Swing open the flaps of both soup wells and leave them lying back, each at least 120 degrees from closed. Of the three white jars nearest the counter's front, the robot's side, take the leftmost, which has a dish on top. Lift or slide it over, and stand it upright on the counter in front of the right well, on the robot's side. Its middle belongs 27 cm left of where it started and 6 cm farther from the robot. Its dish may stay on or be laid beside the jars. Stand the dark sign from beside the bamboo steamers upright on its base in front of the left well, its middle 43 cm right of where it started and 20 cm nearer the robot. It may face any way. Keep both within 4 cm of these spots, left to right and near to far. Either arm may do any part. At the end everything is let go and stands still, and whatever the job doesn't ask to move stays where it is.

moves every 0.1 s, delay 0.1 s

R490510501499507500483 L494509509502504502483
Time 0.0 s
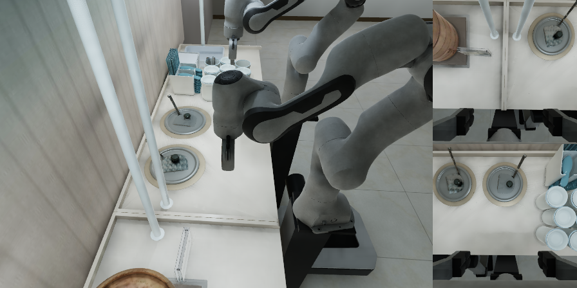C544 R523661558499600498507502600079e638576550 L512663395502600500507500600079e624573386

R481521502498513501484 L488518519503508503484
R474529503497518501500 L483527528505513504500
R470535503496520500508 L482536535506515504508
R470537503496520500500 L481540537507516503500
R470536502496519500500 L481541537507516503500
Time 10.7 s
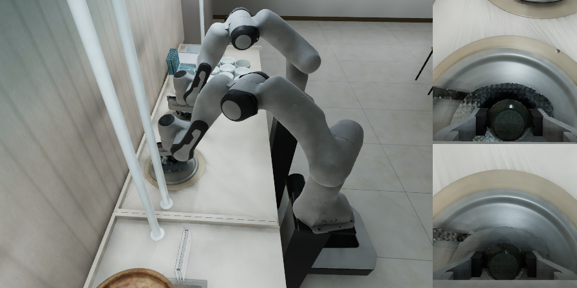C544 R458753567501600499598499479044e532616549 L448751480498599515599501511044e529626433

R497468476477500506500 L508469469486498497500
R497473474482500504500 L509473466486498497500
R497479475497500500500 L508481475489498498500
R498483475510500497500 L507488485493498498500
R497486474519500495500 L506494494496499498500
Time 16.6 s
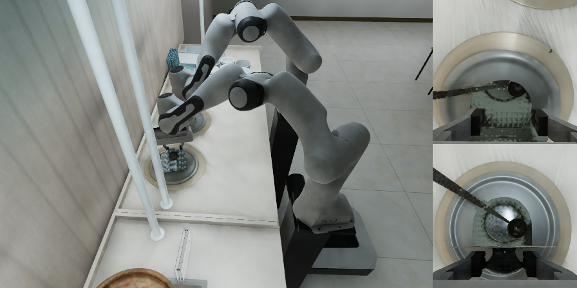C544 R456741554501600505598500480044e537609540 L450746484504598481599498513053e535630443

R497500482519500496500 L497496480502501502500
R495501474520501496500 L500482478502501502500
R493506466514501498500 L505474475
R493510465508501499500e503523457 L509469471
R494512474504502500500e502521466 L511469466
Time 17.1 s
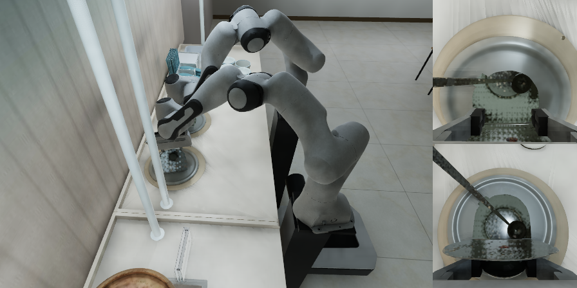C544 R454742543505597523598499482044e537613528 L448744477504598482599499515053e534627441

R495511482502503500500 L512471463501503501500
R497506492501503500514 L513476460501503501500
R499503498500503500513 L514479459502503501500
R500501502499503500509e503506489 L514488458505503501500
R502499505499504500500e504504488 L514496458508502502500
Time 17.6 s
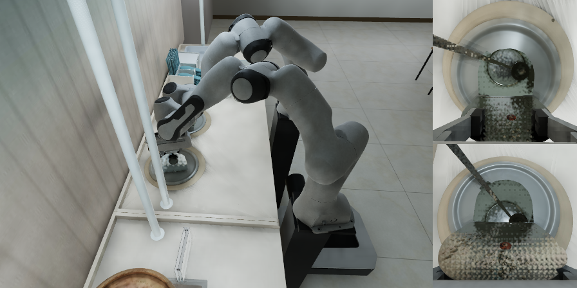C544 R452745538504597526598500482056e538618520 L449736465503598483599499514053e535616436

R501496495495503500500 L514503458511502502500
R500494485491502501500 L514507460513502502500
R498497476487501502500 L515512463514502502500
R496499471484501502500 L514514466514501502500
R495504469482501503500 L514517471510501501500
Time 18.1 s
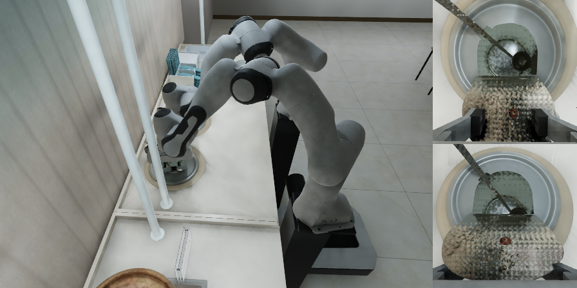C544 R451746532504598518598499481056e538620519 L451740451501600494599499513053e533611428

R494507471481501504500 L513520474507501501500
R493504472485502504500 L517501485504502501500
R492500473490502504500 L521482495502503502500
R498483480495498501500 L535466497501504502507
R503467485498494498500 L549454494500505502507
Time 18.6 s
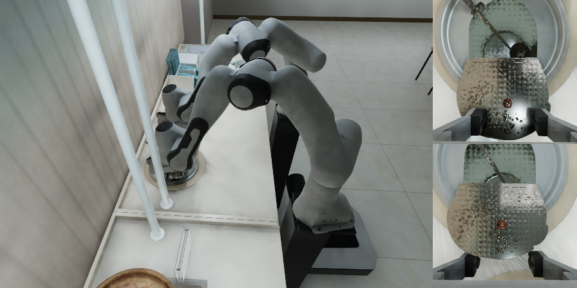C544 R450749522503600504598498481056e536620521 L455743444502600497599498513054e532607422

R514458496500490495495 L556457485499505502506
R525450506501488492495 L559464477498505502500
R533446513502487491500 L558471472498505502500
R531456513501490493500 L544481476498504502500
R538461517501490493500 L539483473498504503500
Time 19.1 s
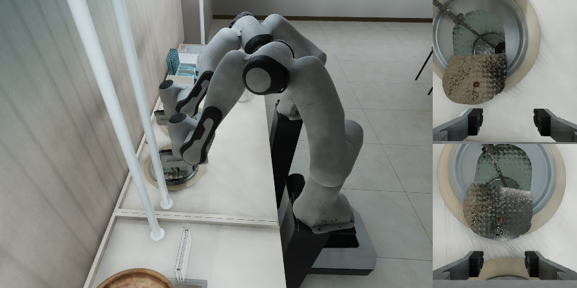C544 R452740522508599507599492493048e539615521 L470732440503600496600498509058e541595420

R544466521502489492500 L535484469498505503500
R550467526503488491500 L536483464498505503500
R543471520502491493500 L530486471499505503500
R544470521501491493500 L524486467499505503500
R546470522501489493500 L519487462499505502500
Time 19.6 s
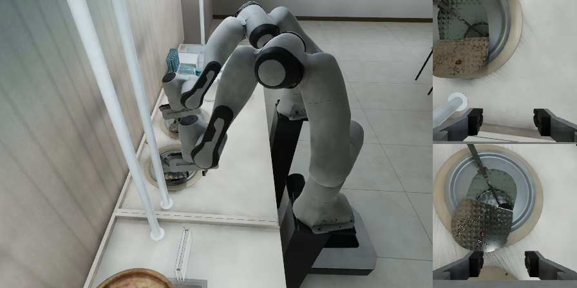C544 R462732530516598513598483506048e544605524 L481728429502600493600498506058e547587415

R550469526501487492500 L516488455498505502500
R543473520500490494500 L512490463499505502500
R544474521500490493500 L508491461499505503500
R546475524501489493500 L505492459500505503500
R550475528502487492500 L503493454499505502500
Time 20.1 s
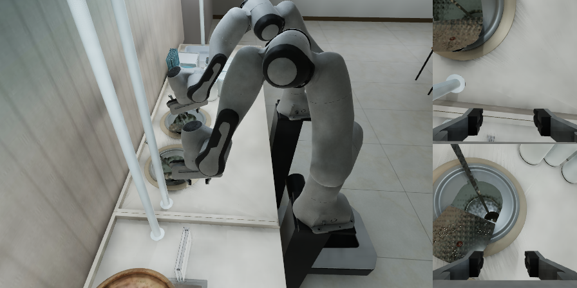C544 R473726539522596519595474518048e549597527 L483726416502600491600498503058e549584410

R542478521501490494500 L503494463500504502500
R543480522500490493500 L501494462499504502500
R544482525500489492500 L499494461499505502500
R548483530501488491500 L498495456499506502500
R541485523500491494500 L499496465500505503500
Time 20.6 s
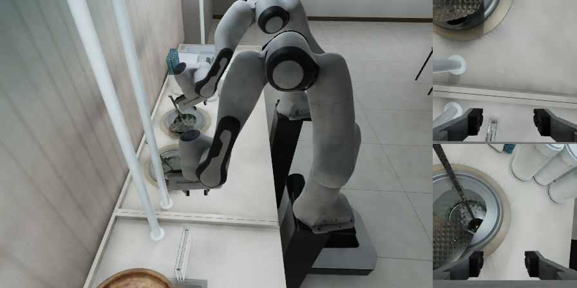C544 R483723550528592527589465529048e554592529 L481726401502599488600498500058e548583405

R541486523500490494500 L497497463500505503500
R542487524500489493500 L495498462499505502500
R546489529500487492500 L493499458499505502500
R539490521499490494500 L494499467499505502500
R540490522499490494500 L490500465498505502500
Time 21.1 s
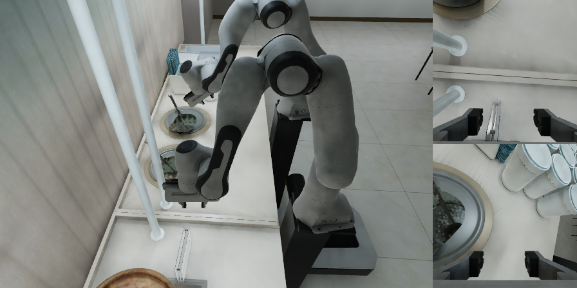C544 R494721562533588534581455538048e557589532 L479725387502599488600498498058e546583400

R540491523499489494500 L487502463498505502500
R544491528500487493500 L484503457498505502500
R537492520499490495500 L487505465498505502500
R538493520498489495500 L487507463497505502500
R539494521498488495500 L486508462497505501500
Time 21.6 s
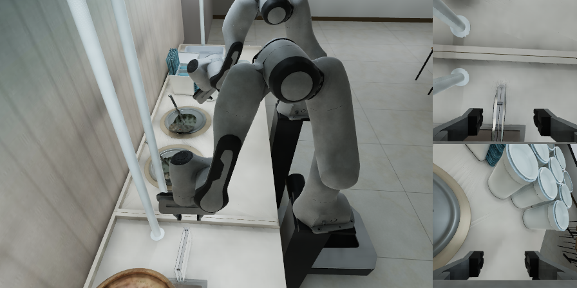C544 R503720573537583542571446545048e559586535 L476724374501599486600499495058e544584394

R542494525498487494500 L483508458497506501500
R536496517497490496500 L486507466498505501500
R537496517497489496500 L487507469498505501500
R538496519497488496500 L488507473498504501500
R542497523498486495500 L488507474498505501500
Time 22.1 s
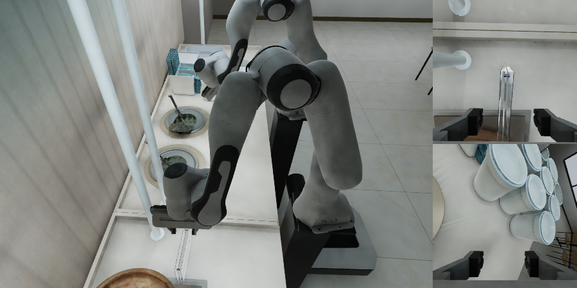C544 R513719585538578550560438551048e561584538 L472725361500599484600499493058e540586390

R536498515497490496500 L490507480498504501500
R537499514496490496500 L493506487499504501500
R535499513496489496500 L495506494499503501500
R535499514496489496500 L496505499500503501500
R534500511496490496500 L497505500500503501500e497503494
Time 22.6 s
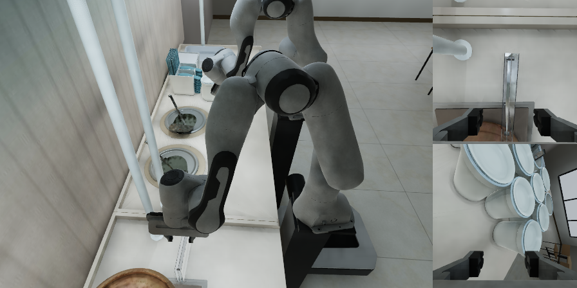C544 R522718596537573557548432555048e563582540 L470725356500599483600499492058e539588388

R528501503495493497500 L497505500500503501500
R524501499495494498500 L498504499
R521502497495494499500 L498503499
R520502497495494499500 L499502500
R520502495495495499500
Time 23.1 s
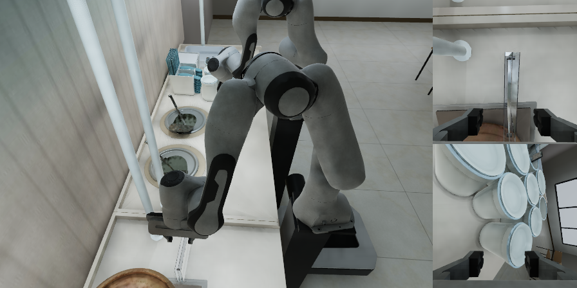C544 R527717602537570561540429557048e563582542 L469727356499599483599499489058e538588387

R520502494494496500500
R519503493494496500500
R518503493494496500500
R518503492494496500500
R516503490494497500500
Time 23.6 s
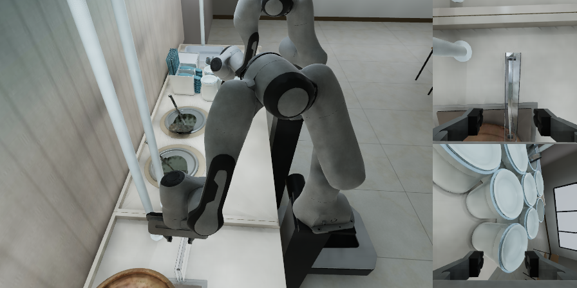C544 R530717606536568563536427558048e564581543 L469727356498599483599500489058e538588387

R514503488494498501500
R512503486494498501500
R511503485494498501500
R511504485494498501500
R512504485494498501500
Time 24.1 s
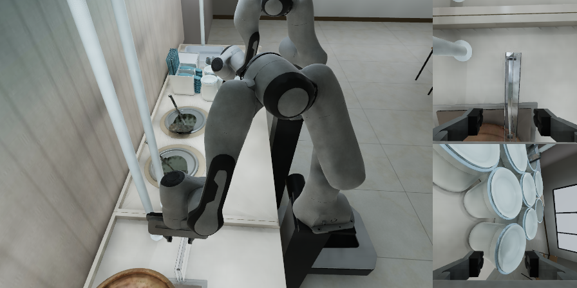C544 R531717606536568564535427559048e564581543 L469727356498599483599500489058e538588387

R511503487494499501500
R508501491496500501500
R503499495497500501500
hold
hold
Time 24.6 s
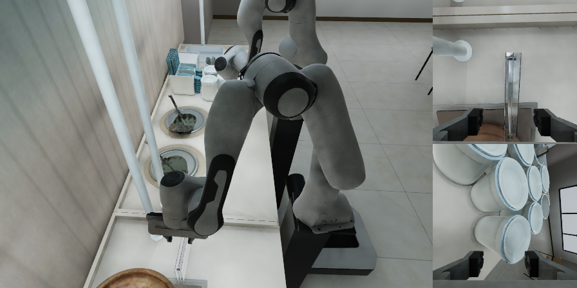C544 R534718602535572560536431563048e567579545 L469727356498599483599500489058e538588387

R498500502
R499501502
R499501503
R499501503
R499501503
R499501503
R499501503
R499501503
R502508507 L503508499
R505515511 L505517497500501500500
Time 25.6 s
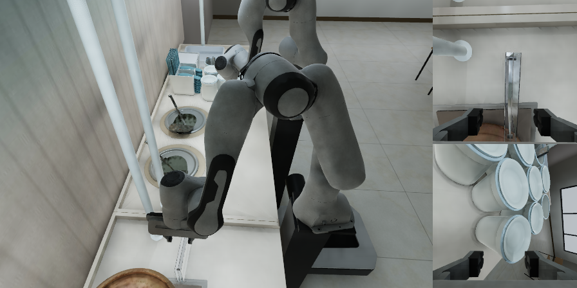C544 R534718602535572560535431563048e566580545 L469727356498599483599500489058e537589387

R508520514 L505525496
R509522516 L505530495
R508520514 L503530495
R505516511 L501524496
R502514508 L498520496
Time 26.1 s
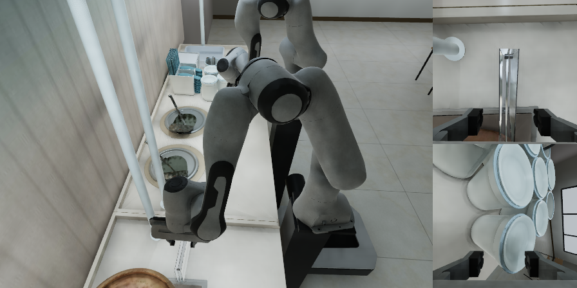C544 R537723607535572560534431564048e561583543 L471733355499599483599500489058e534592386

R501512505 L496517496
R500511504 L495516496
R501511504 L495516495
R501511504 L495516495e489513493
R501511504 L496516495
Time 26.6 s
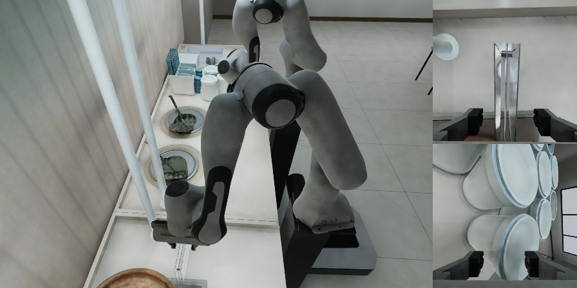C544 R539727609535572560533430564048e556587541 L472737355499599483599500489058e532595385

R500509502 L496513496
R499507501 L496510496
R498505499 L496508498
R497504498 L496507499
R498504498 L496506499
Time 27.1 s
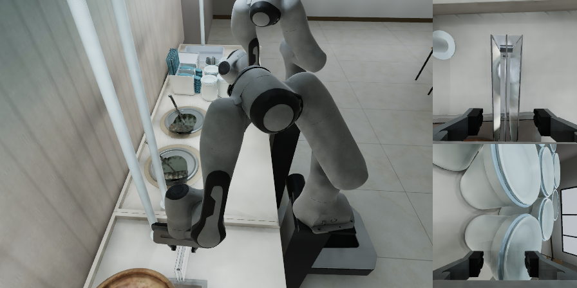C544 R539728610535571560533430563048e553589541 L472739354499599483599499488058e530596384

R498504498501502502500 L496506498
R499503499 L497506498
R499502500 L498505498
L499503499
hold
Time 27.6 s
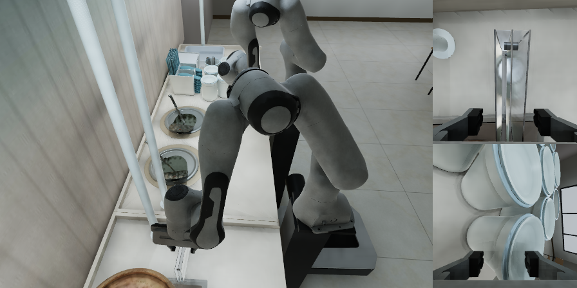C544 R539729610535572560535430562048e553589541 L471741354498599483599500488058e529598384

hold
hold
hold
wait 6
R500500499500500500460 L501498500500500500460
R500500499500500500460 L501498500500500500460
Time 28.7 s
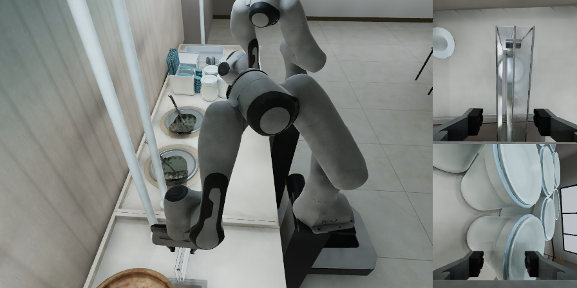C544 R539729610535572560535430562035e553590541 L470741354498599483599500488045e529598384

R500500499500500500466 L501498500500500500460
R500499500500500500480 L501498500500500500477
R500499500500500500481 L501498500500500500479
R500499500500500500481 L501498500500500500479
L501498500500500500479
R500493496 L504487500
R500487493 L507475500
R500481489 L509464499
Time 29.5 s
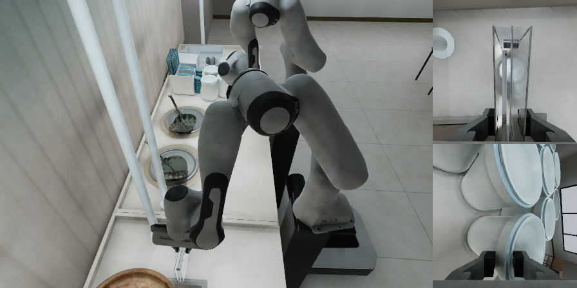C544 R539729610535572560535430562020e553589541 L471741354498599483599500488022e530597384

R500475486 L511455498
R502477488 L511463498
R504481491 L509473498
R506485495 L508485500
R506488497 L506493500
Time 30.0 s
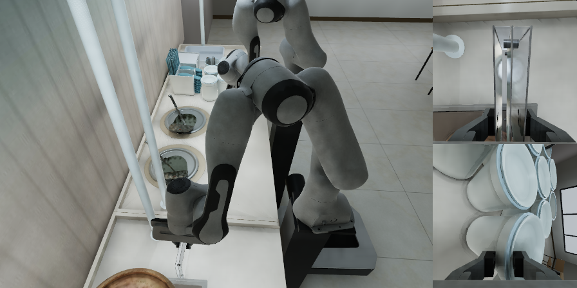C544 R537726607533572560536431563020e558586542 L473730354497599484599502489022e536590384

R506489499 L504496500
R504491498 L502496499
R502494498 L501495499
R500496499 L500495499
L500496500
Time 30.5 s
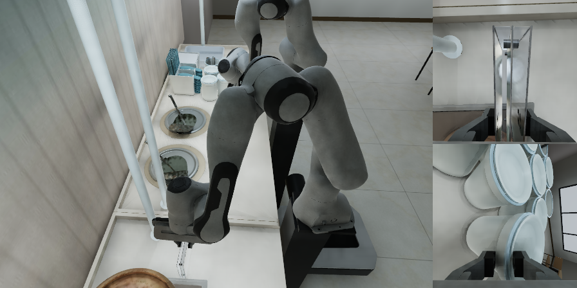C544 R539723606535572560536430562020e561583543 L474730354498599483599500489022e537589384

L500498500
hold
R500502501
R500502501
R500502501
